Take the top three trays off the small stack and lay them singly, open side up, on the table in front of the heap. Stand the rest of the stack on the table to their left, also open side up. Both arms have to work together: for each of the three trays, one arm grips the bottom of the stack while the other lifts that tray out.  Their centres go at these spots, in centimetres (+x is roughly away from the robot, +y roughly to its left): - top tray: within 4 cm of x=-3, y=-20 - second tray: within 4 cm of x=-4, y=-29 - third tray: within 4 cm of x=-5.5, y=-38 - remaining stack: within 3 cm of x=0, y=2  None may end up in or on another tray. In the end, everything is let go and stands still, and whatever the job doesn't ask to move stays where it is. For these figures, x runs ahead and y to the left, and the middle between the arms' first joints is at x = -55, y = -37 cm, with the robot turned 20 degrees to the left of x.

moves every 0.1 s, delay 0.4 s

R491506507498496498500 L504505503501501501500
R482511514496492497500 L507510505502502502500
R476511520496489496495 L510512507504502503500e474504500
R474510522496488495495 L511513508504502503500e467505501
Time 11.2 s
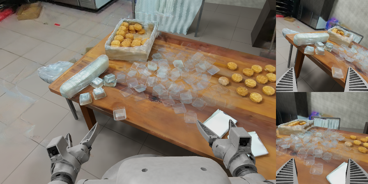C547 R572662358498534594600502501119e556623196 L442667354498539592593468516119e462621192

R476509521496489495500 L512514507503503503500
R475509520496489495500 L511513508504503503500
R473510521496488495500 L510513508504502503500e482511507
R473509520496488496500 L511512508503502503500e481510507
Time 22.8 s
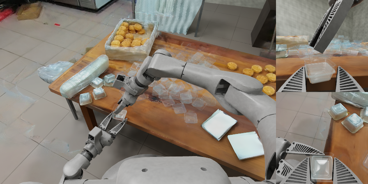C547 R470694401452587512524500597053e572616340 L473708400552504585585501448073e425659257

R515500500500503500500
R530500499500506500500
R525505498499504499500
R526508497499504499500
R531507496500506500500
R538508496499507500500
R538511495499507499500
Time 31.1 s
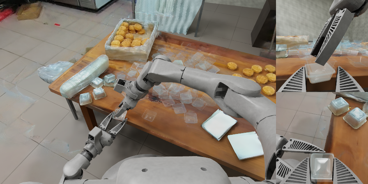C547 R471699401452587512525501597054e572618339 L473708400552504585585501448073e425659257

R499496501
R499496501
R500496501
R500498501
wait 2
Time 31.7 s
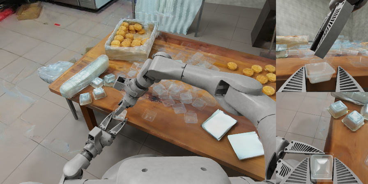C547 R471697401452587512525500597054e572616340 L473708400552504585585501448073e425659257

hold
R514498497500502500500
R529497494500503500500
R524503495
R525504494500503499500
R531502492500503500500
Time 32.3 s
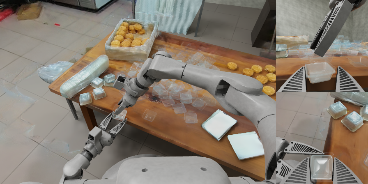C547 R471695401451586513526500597054e573616340 L473708400552504585585501448073e425659257

R537504491499503499500
R537504492499504499500
R537504491500504500500
R537506491500504500500
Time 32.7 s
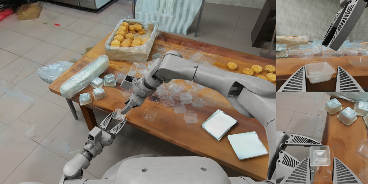C547 R481694400452586515529499596054e583617338 L473708400552504585585501448073e425659257

R537507491499504499500
R537506491499504499500
R536506491499504500500
R537507491499504500500
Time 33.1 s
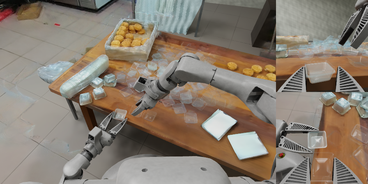C547 R495694397453586518534499594054e595618333 L473708400552504585585501448073e425659257

R536507492500504500500
R534507492500503500500
R530511492
R525513494
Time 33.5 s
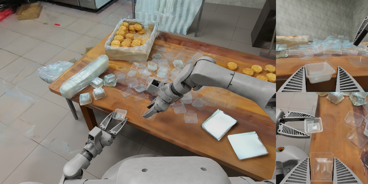C547 R510695394454587520539500592054e606618326 L473708400552504585585501448073e425659257

R521515493
R517513493
R509509494
R504510495
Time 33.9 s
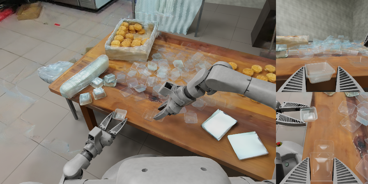C547 R522697392455587522542499591054e615617319 L473708400552504585585501448073e425659257

R503512496
R504513496
R503512497
R503510496
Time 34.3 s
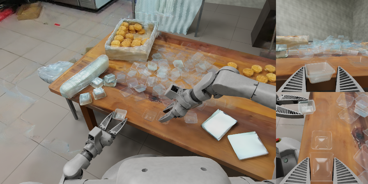C547 R528700391455587522543499590054e619616315 L473708400552504585585501448073e425659257

R502510496
R503510496
R503510496
R502508497
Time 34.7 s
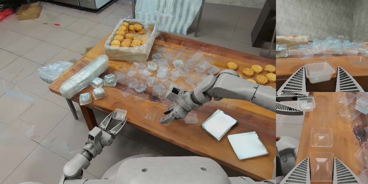C547 R529703391455587522542499591054e619617313 L473708400552504585585501448073e425659257

R501506497
R500505497
R500505497
R500504497
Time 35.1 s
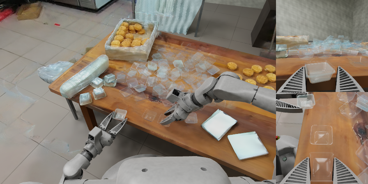C547 R530706391455587522542499591054e620618313 L473708400552504585585501448073e425659257

R500502498
R500502498
hold
hold
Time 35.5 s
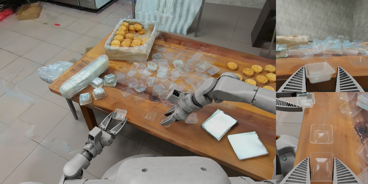C547 R530706391455587521542500591054e620618312 L473708400552504585585501448073e425659257

hold
R500501499500500500524
R500501499500500500524
R500499501500500500513
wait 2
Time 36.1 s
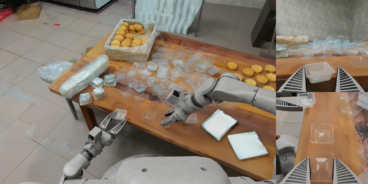C547 R530707390455587521542500591059e620618312 L473708400552504585585501448073e425659257

hold
hold
R499491501
R498482501
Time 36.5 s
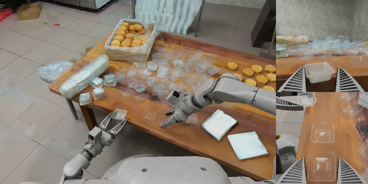C547 R530707390455587521542500591076e620618312 L473708400552504585585501448073e425659257

R487475503
R478473506
R469481507501498500500
R464489508501496500500
R463493508500496500500
R464496508500496500500
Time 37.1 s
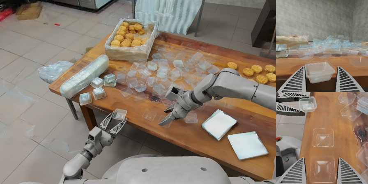C547 R527701390455587521542500591076e618617315 L473708400552504585585501448073e425659257

R464498507500496500500
R464498506500496500500
R463499506500496500500
R463500507500495500500
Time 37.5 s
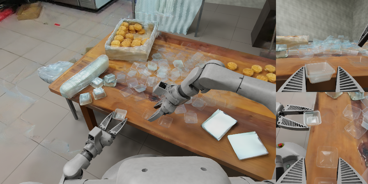C547 R513696393454587519538500592076e609618324 L473708400552504585585501448073e425659257

R464500506500495500500
R462498507500496500500
R461500507500496500500
R461501507500495501500
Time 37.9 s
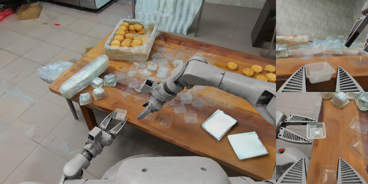C547 R499697396453587517533500594076e598618331 L473708400552504585585501448073e425659257

R476499504500497501500
R480501504
R480505505
R479506504
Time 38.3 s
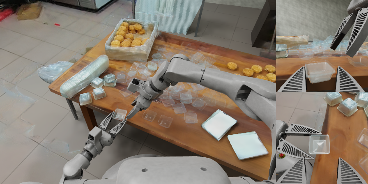C547 R485698399453587513528500596076e586618336 L473708400552504585585501448073e425659257

R482505503
R488503501
R492505500
R495508500
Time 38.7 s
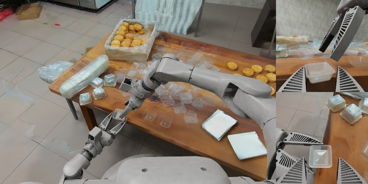C547 R477699400452587513526500597076e578618338 L473708400552504585585501448073e425659257

R496509499
R496508499
R496507499
R497507499
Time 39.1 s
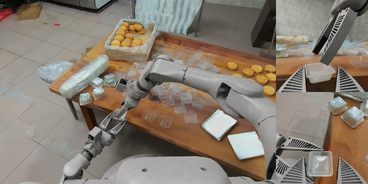C547 R473700401452587513526500597076e573618339 L473708400552504585585501448073e425659257

R497507499
R497506498
R498504498
R499503498
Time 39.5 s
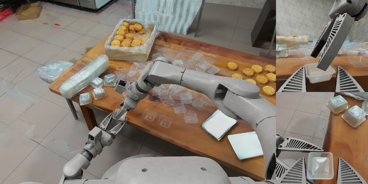C547 R471703402452587513526500597076e571619338 L473708400552504585585501448073e425659257

R499502498
R499502498
R499502498
R499502498
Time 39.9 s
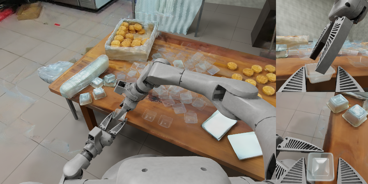C547 R471704402452587513526500597076e571620338 L473708400552504585585501448073e425659257

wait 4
R500500500500500500476
R500500500500500500476
R500500500500500500491
hold
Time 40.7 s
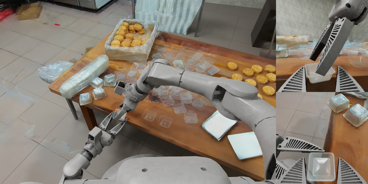C547 R471705401452587513526500597076e570620338 L473708400552504585585501448073e425659257

hold
hold
R501495500
R501490500
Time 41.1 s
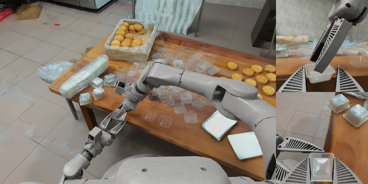C547 R470705401452587513526500597054e570620338 L473708400552504585585501448073e425659257

R501483501
R500476502
R500482503
R500491503
R500495501
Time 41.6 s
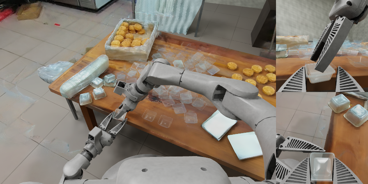C547 R471703401452587512526500597054e571620338 L473708400552504585585501448073e425659257

R500495501
R500495502
R500496502
R500497501
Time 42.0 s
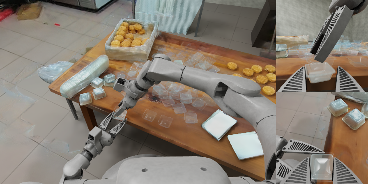C547 R471699401452587512526500597054e571618339 L473708400552504585585501448073e425659257

R500498501
hold
hold
hold
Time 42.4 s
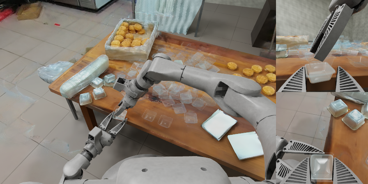C547 R471698401452587513526500597054e572617339 L473708400552504585585501448073e425659257

R514498496500501500500 L499498503
R528497491500502500500 L498496507
R537500488500503500500 L497495510
R538502487 L496495511
R536503487500503499500 L495496511500499500500
R536502488500503499500 L495497511
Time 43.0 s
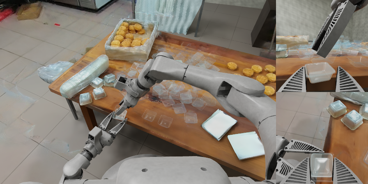C547 R474696400452586513526500596054e575617339 L473708400552504585585501448073e425659258

R537503486499503499500 L495497511
R535502488499503500500 L495498511
R535503488499503500500 L495499511
R536503488 L495498512500499499500
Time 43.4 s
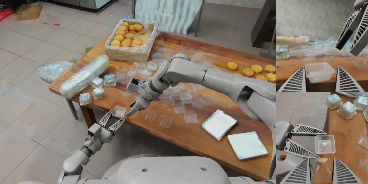C547 R486695397452586516530499595054e588619335 L472707403552504585585501448073e424659259

R535503488500502499500 L495498511
R533502488500503500500 L496499511
R534503488500503500500 L496499511
R534504488500503500500 L496498511
